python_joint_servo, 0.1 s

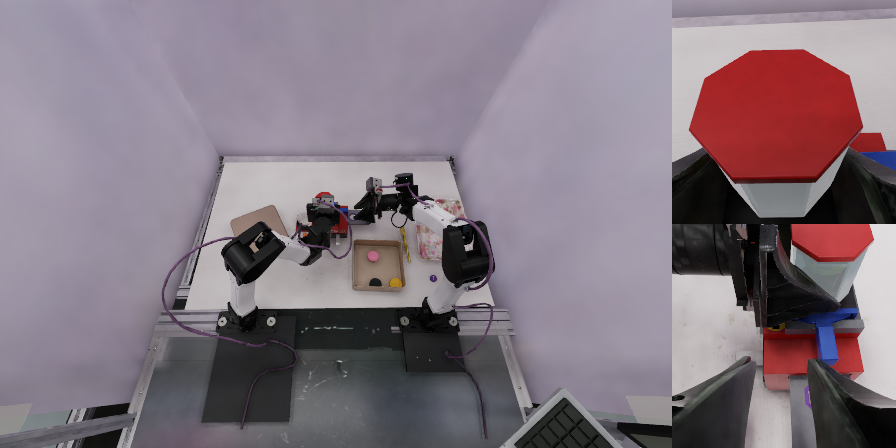R joints 14 99 63 -5 -68 -37, 348 -67 170, 6 97 -25, 100 -6 -1, 35. L joints -48 110 46 59 -46 -2, 400 50 127, 100 -2 -6, -2 -100 -2, 66. Camera -164 14 945, 51 -1 -86, 0 -100 1
right.servo_j([0.244, 1.736, 1.102, -0.082, -1.192, -0.654])
right.gripper.move(0.035)
left.servo_j([-0.832, 1.922, 0.798, 1.037, -0.805, -0.035])
left.gripper.move(0.066)

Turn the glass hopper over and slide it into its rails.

left.servo_j([-0.835, 1.915, 0.800, 1.052, -0.822, -0.035])
left.gripper.move(0.086)
